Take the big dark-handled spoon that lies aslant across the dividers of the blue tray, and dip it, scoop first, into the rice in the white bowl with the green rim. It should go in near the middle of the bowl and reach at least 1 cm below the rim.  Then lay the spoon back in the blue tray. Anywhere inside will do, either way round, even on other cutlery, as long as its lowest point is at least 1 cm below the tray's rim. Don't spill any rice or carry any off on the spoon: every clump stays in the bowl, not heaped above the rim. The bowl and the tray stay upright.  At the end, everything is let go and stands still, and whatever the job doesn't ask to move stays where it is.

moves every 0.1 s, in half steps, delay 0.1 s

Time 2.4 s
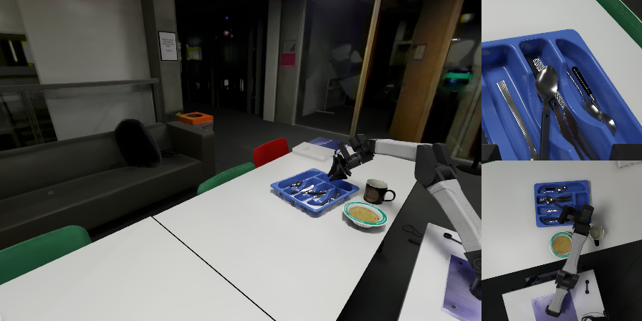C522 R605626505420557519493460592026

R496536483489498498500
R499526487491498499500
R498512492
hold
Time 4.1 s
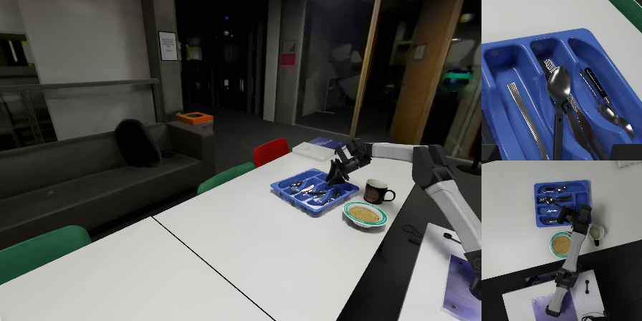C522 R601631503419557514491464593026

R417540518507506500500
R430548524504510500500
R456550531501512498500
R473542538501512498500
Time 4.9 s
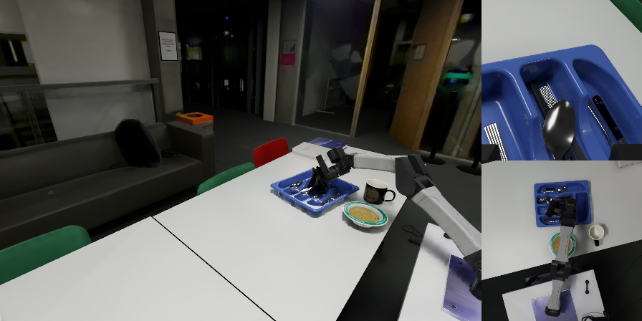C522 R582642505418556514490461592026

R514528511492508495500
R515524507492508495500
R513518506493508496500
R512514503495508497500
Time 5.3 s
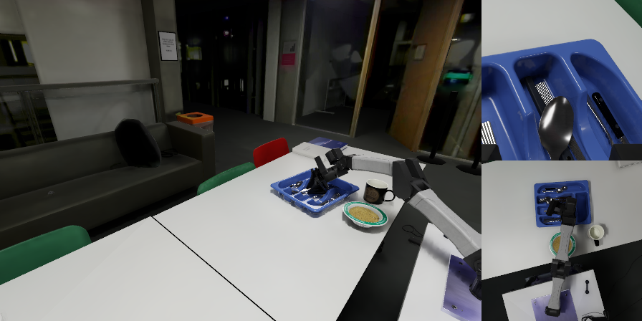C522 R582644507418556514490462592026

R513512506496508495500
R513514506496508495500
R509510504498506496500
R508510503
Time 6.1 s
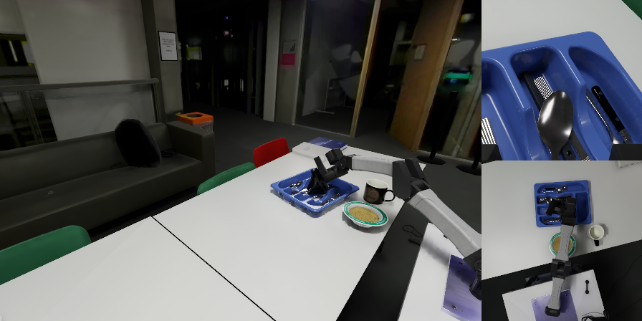C522 R583645507420558516492464593026

R501506498
hold
R500494504
R500492504
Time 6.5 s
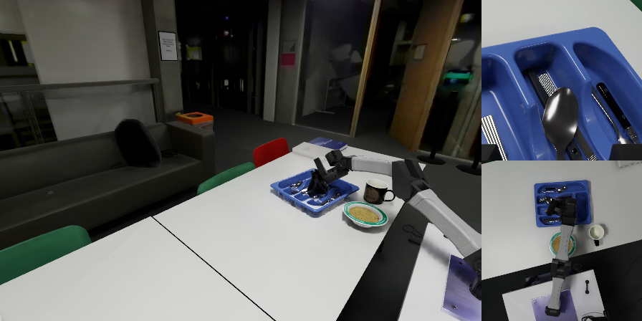C522 R583646507420559515492465593026

R500492504
R500494504
R498494503
R498494503
R498494503
R498494503502500501474
R498494503502500501474
R498494503502500501487
R497496501500500500490
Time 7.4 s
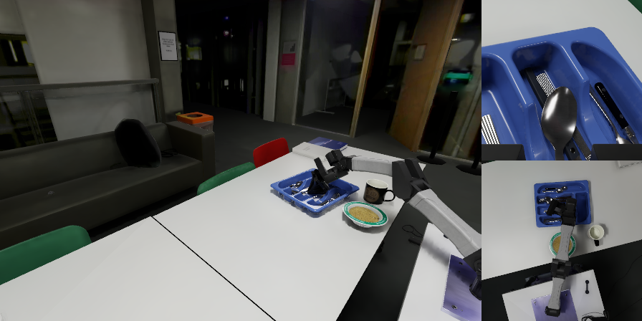C522 R584646507420558515492465593011

R499496502500500500490
R497496501500500500490
R499504497
R502510494
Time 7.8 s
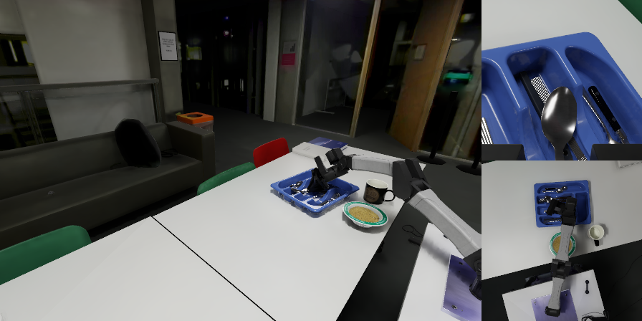C522 R583644508420557516492463593011

R502510494
R502508494
R502506494
R500504496
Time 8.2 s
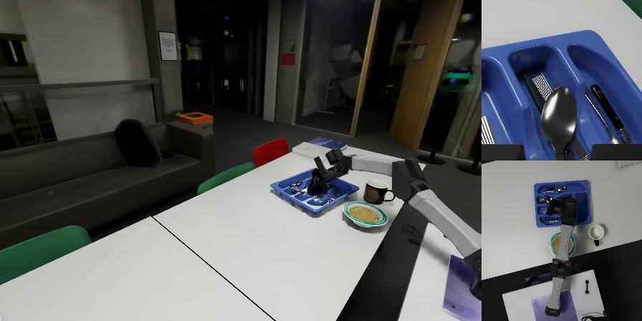C522 R583645507420558516492464593011

hold
hold
hold
hold
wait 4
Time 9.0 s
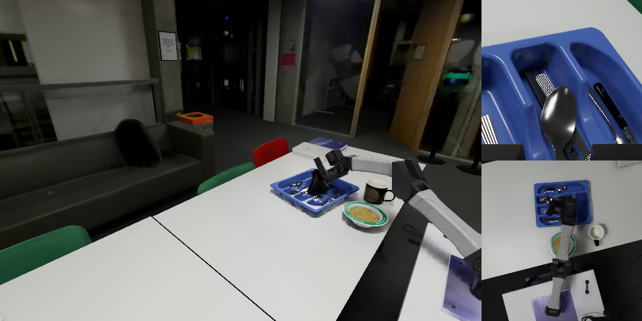C522 R583646507420558515492465593011

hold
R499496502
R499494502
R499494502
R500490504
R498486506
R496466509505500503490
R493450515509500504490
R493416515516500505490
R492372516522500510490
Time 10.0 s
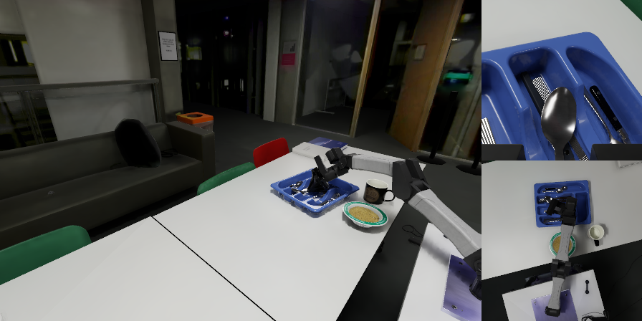C522 R583643508420558516492464593011

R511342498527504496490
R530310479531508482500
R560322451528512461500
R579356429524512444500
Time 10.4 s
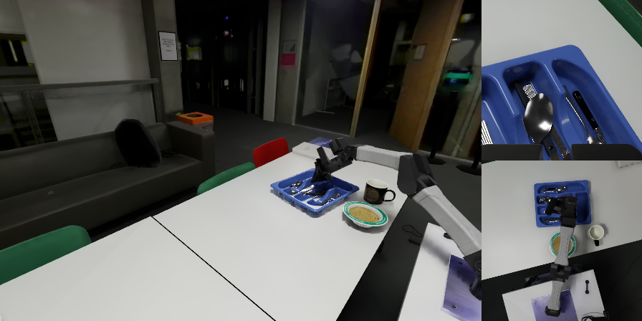C522 R587628507424560523494458591000

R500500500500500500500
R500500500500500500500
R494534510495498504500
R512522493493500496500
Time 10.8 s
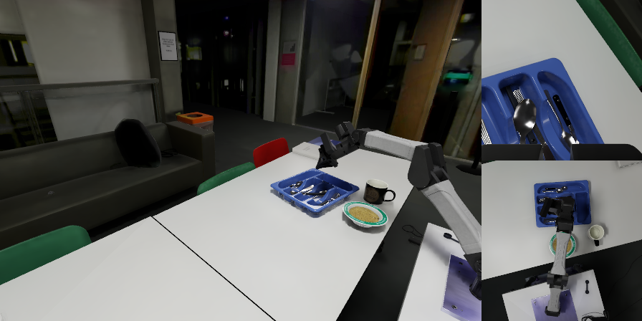C522 R588615503428563529493451587000

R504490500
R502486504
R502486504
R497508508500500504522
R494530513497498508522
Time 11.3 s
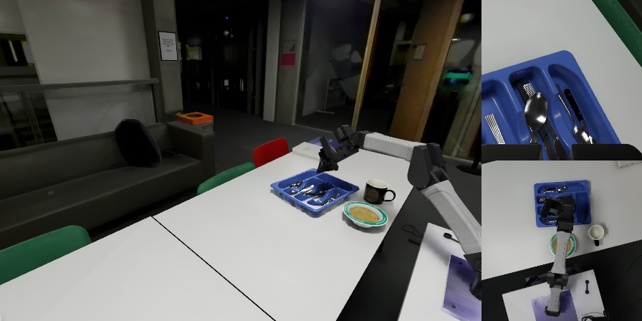C522 R589617502429565528492454588002

R489562517494496513518
R484592518489494517500
R481616514484494518500
R481620511482494517500
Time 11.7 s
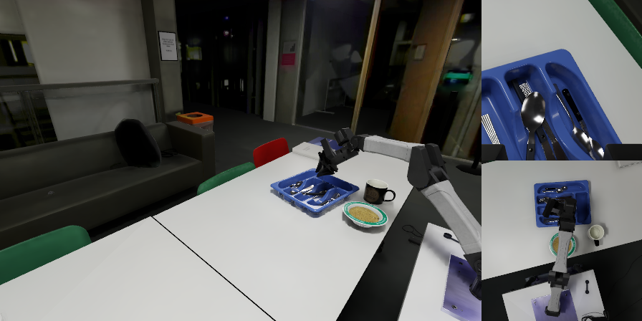C522 R589623505426562527494455589022

R482600510484494514500
R481576511490494512500
R482556513492496509500
R485538516495496508500
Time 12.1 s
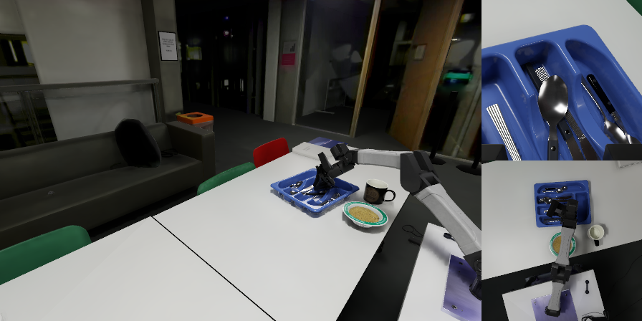C522 R589640505424563519494464593022

R488526516496496507500
R493526507495496504500
R497526498492498502500
R497526491492498502500
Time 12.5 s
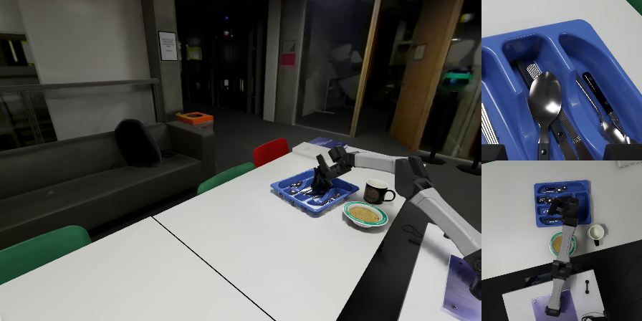C522 R588643509423561520495463593022

R495522492493498503500
R495518492493498503500
R495518492493498503500
R495518492493496503500
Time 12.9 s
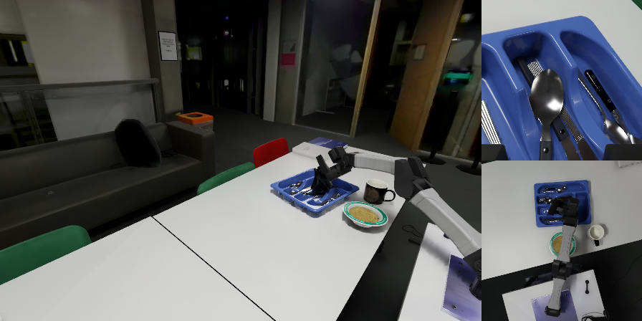C522 R588644509423561519495465593022

R494518494494498501500
R496512495
R500508496
R500508496
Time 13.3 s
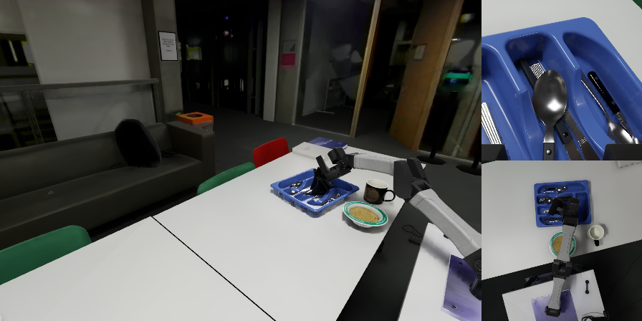C522 R587645508422561517494466594022

R500508496
R500508496
R500508496
R502508497
R502508497
R502508497
R501508498
R502508497
R501508498
R501506498
R501506498
R503506499
R503500499500500500500
R502492501
R499474502503500502500
R498454503508500503500
R496430507513500506500
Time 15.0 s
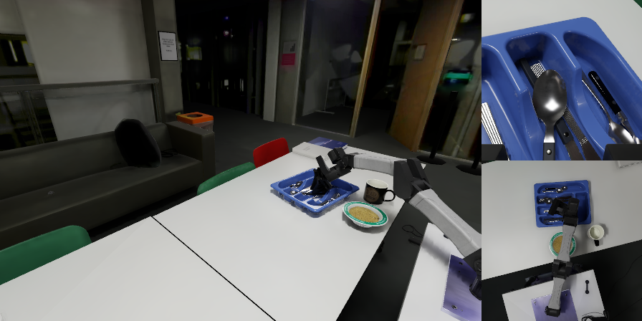C522 R587645508422561517494466594022

R496406509517500506500
R498396511519500507500
R496384514521500509500
R494384517523500508500
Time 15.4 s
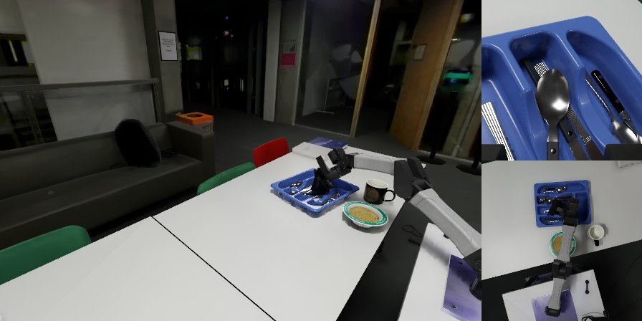C522 R588645507423561516494468595022

R493386519525500509500
R491388521525500509500
R493392522525500509500
R492396523525500509500
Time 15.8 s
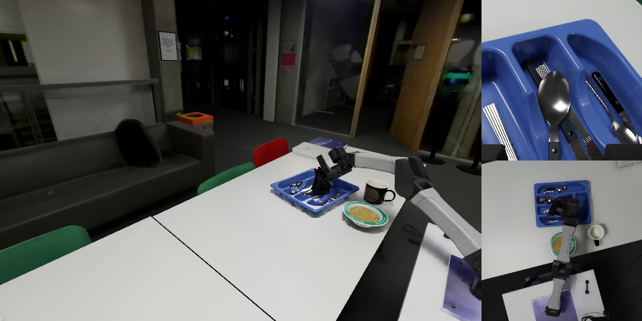C522 R588644506423561516494468595022

R492398523523500508500
R491402521523500508500
R493418519521500509500
R494440517516500505500
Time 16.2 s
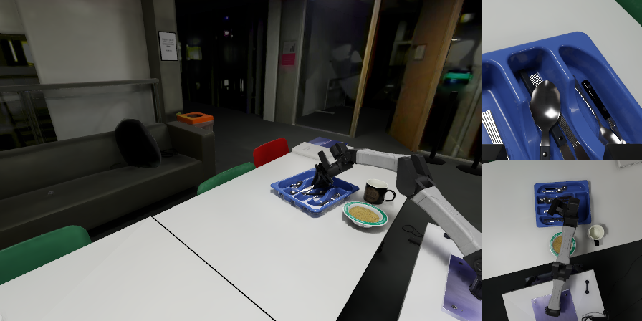C522 R587636508421559519495463593022

R498474511508500503500
R499508502
R502524497
R502526497
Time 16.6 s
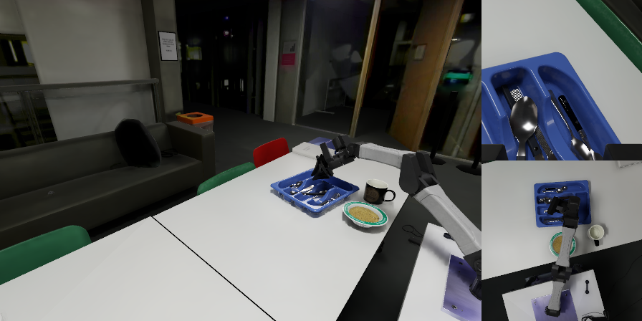C522 R587627510420555523496456590022

R502524497
R502524497
R500524496
R502524497
R502522497
R502516497
R501506498
hold
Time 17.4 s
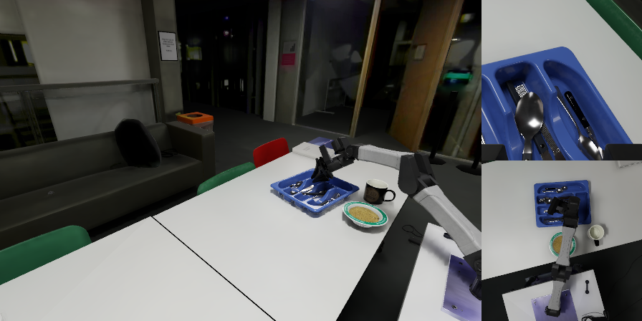C522 R587631509420556522496459591022

R499494502
R499494502
R499494502
R499496502
R499496502
hold
R501496503
R499496502
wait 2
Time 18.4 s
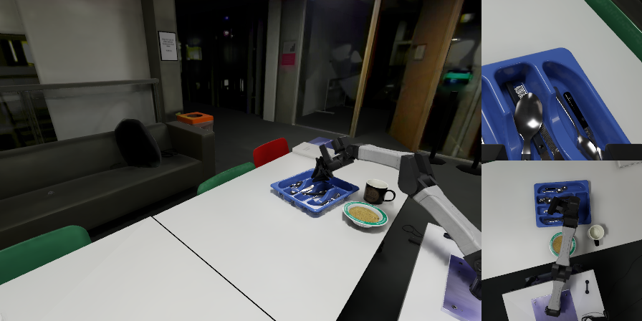C522 R587630509420556522496458591022

hold
R501520491498500499500
R500536486494498498500
R501554479492498497500
R499542483494498498500
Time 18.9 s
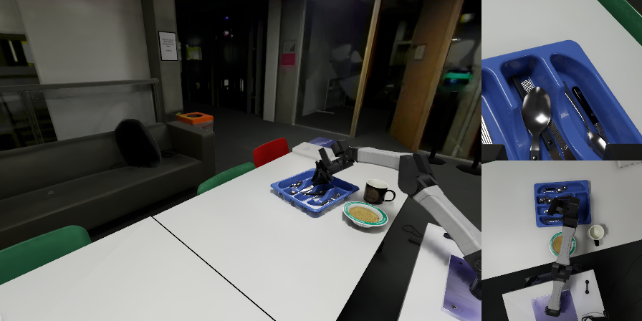C522 R587635508421558520495462592022

R498540489496498500500
R498530496498498499500
R495530504498498499500
R498542503496498500500
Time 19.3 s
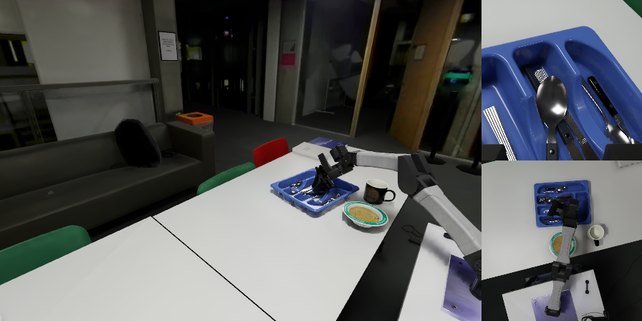C522 R588641506422560518495465594022

R498544503494498498500
R501540498492498497500
R499520497
R499506497
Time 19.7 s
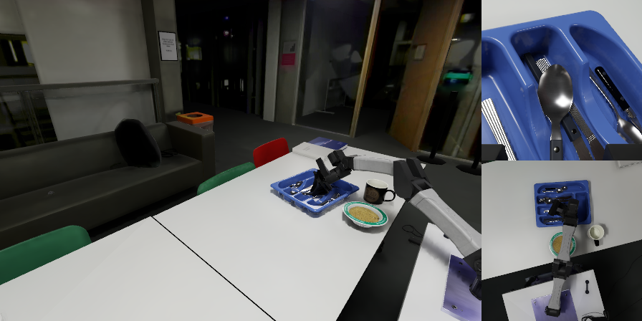C522 R588647507422561516494468594022

R502508494
R500508496
R499508494
R499508494
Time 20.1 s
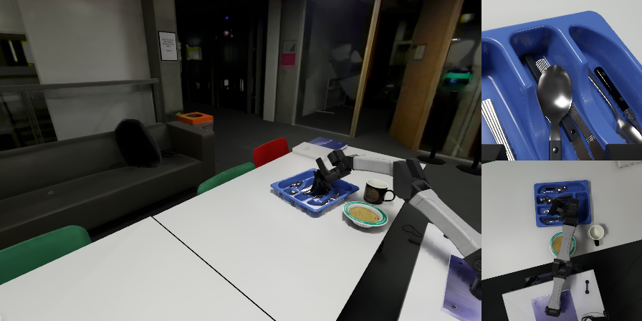C522 R588647507423561516494468595022

R500506496
R500506496
R500506496
R499506494
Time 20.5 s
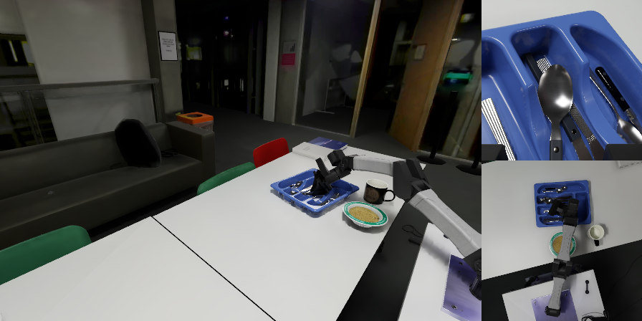C522 R588647507423561516493468594022

R500506496
R500506496
R500506496
R500506496
R500506496
R499504497
R499504497
R499504497
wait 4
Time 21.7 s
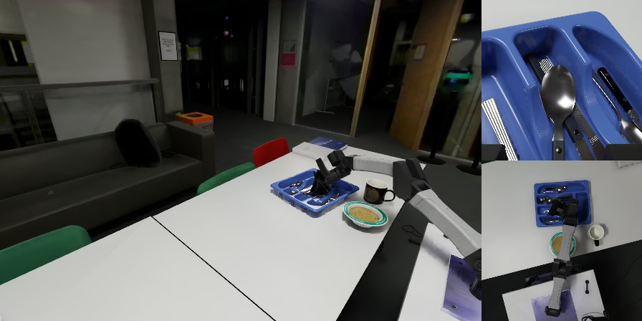C522 R587648507422561515493468595022

R502502501500500500478
R502502501500500500478
R502502501500502500491
R500502500501502498491
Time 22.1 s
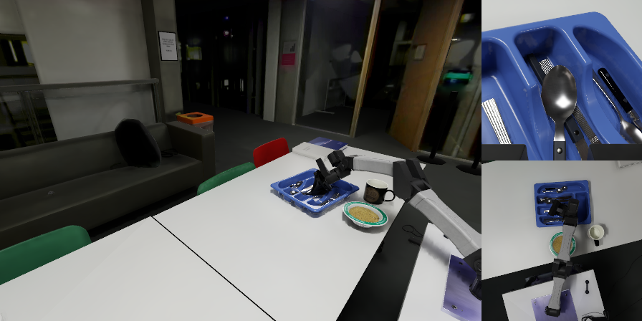C522 R587648507422561514493468595009

R502502501501502498491
R503502502
hold
R503502502
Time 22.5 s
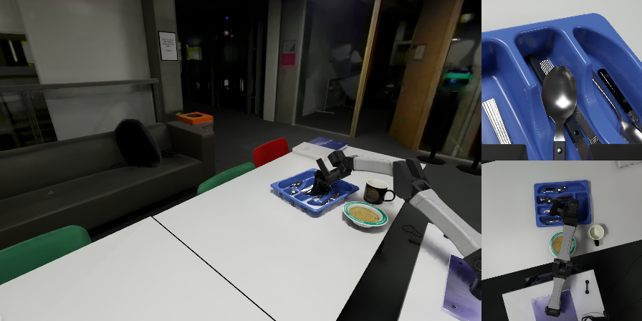C522 R587648507421560514493468594009

hold
hold
R501496503
R500492504
R497474508503502499491
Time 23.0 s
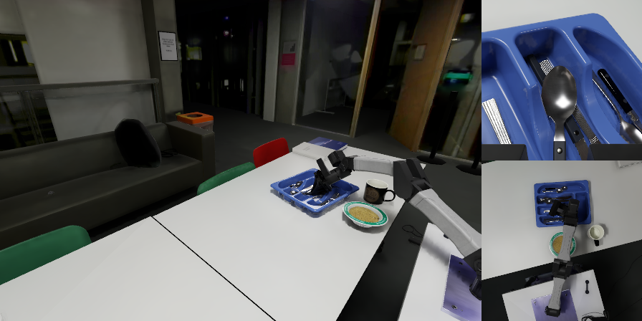C522 R587648507421560514493468594009

R496454514506500502491
R495408518516500505491
R491364521524498511491
R505324503531500501491
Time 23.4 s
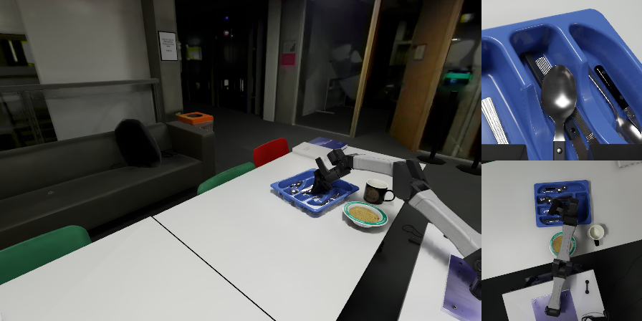C522 R588647507424563516494468595009

R518278490539502492491
R542266465542500472491
R562282445541500458491
R580340428533496445491
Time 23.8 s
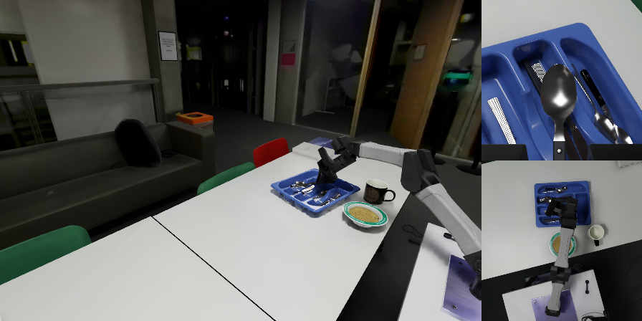C522 R593628504432569525493460592009

R593400415521496435491
R598446413512494429491
R601466413507492426491
R600464415506486428491
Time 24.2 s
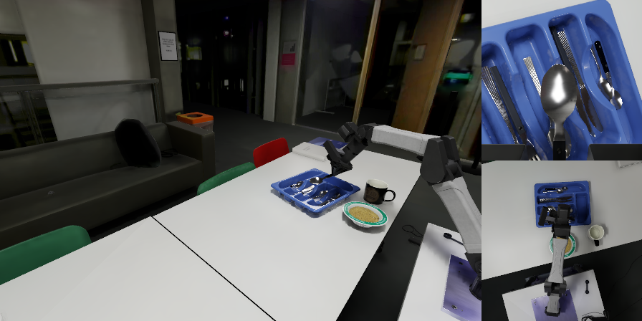C522 R605616490459586530478459588009

R596448421508482432491
R590436430509478434491
R586432436509476437491
R580434442508474439491
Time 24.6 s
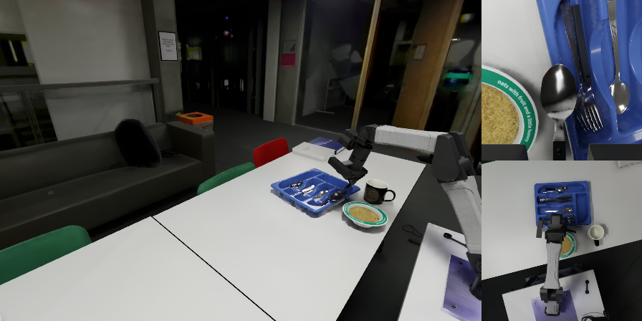C522 R619618476493597524458476587009

R576438444506474439491
R563438457505474448491
R551438469505476456491
R535440482507480471491
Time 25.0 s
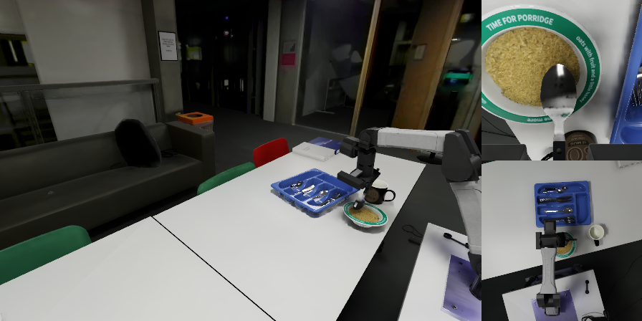C522 R631616466523595521443496582009

R524444489507484481491
R509448497509488494491
R499452502511492502491
R492456505509494508491
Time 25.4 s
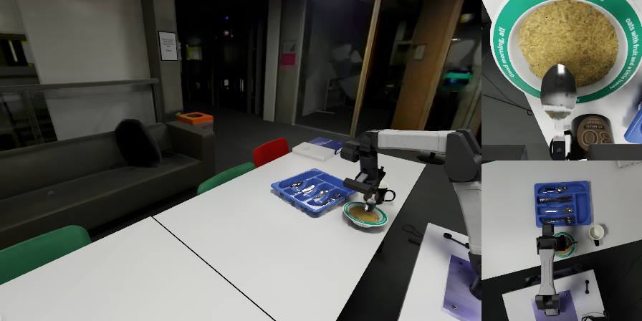C522 R635614463536591522438506578009

R490458505510494511491
R490458505509494513491
R490460505509494513491
R490464505507496512491
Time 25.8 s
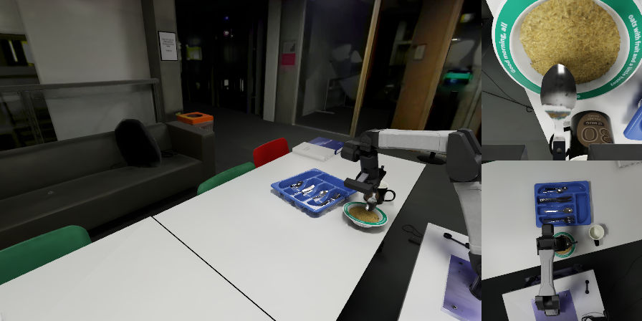C522 R636613463536590523437505578009

R491476503505498510491
R490490505502500508491
R492500502
R494502501
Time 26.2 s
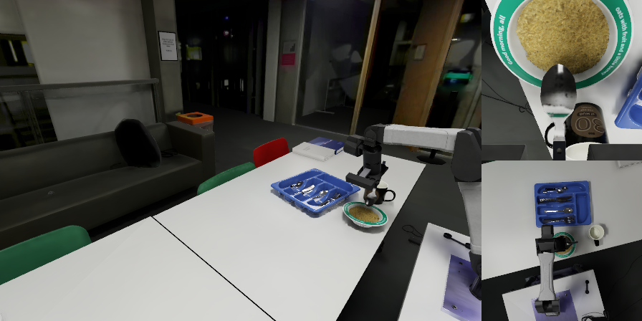C522 R635608464533591526436501577009

R497504501
R500506500
R502504501
R502504501
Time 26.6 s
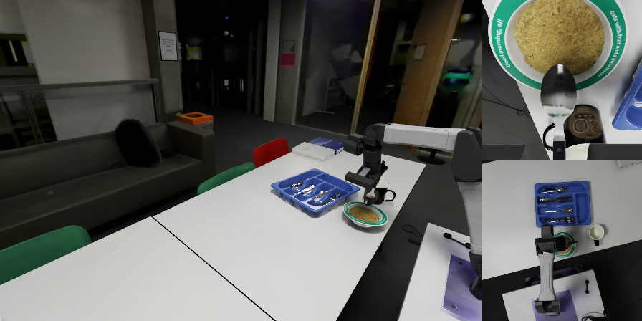C522 R634608464531591526436500577009

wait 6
R497520501502500497491
R496538500504500493491
R497554498504500493491
R495558497504500493491
R494548501508500495491
R494540506508502498491
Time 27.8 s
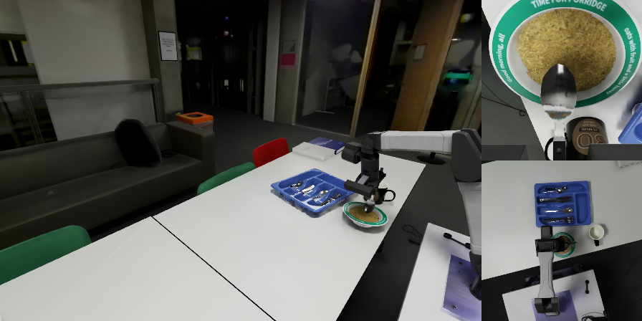C522 R634616462533591525435503576009

R496526507508502498491
R498514506508502498491
R500510504507502497491
R502508501505502496491
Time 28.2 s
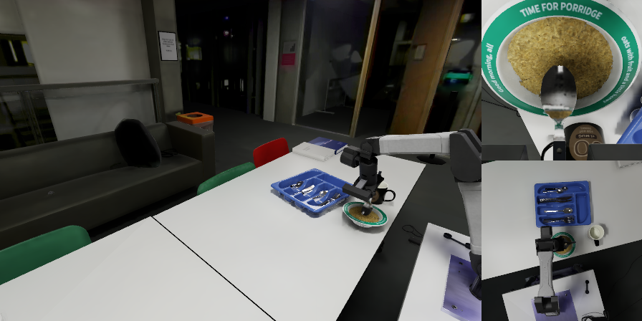C522 R633619463532591527435500576009

R503508499
R502508497
R502506497
hold
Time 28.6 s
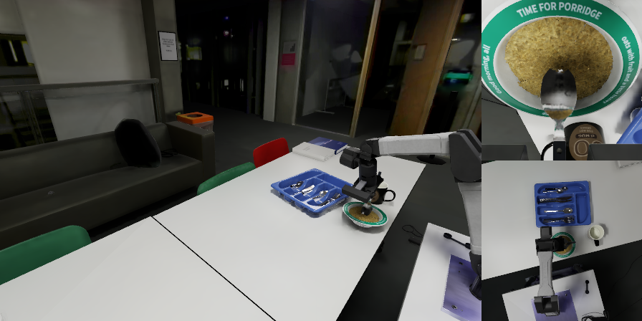C522 R633620463533590528436500577009

hold
hold
hold
hold
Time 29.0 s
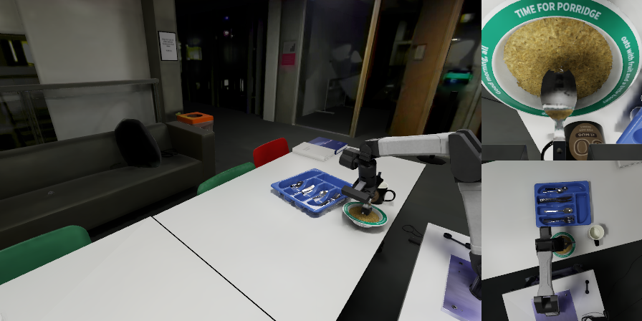C522 R633620463534590529436500577009

hold
R503494502
R505488503502500501492
R506466506507500507492
R509442508512500510492
R501414510521502523492
R491388513528504537491
R468410532526508555492
R442442550520512570492
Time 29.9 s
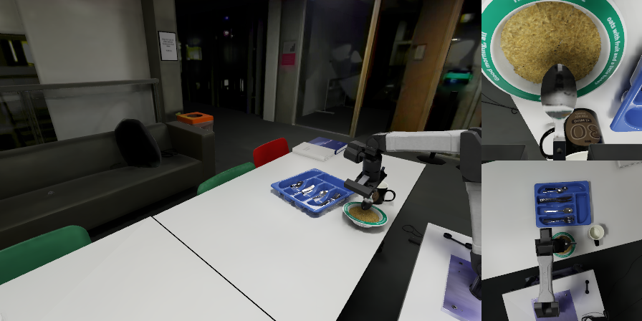C522 R634612464528590535438489577009

R418486569510512578492
R405516577500512581492
R393540586493510581491
R383548589490508582492
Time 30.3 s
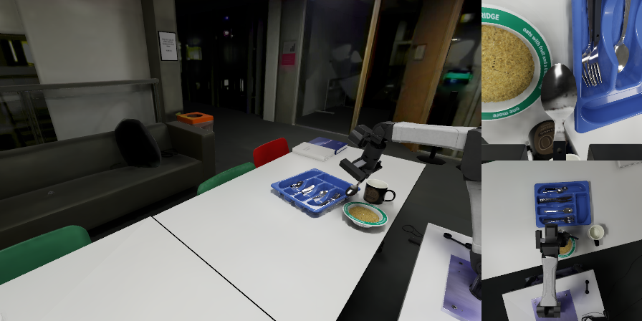C522 R626608473501592539452466581009

R377544595491504584492
R374534597492502587492
R371528600492500587492
R371526600490498586491
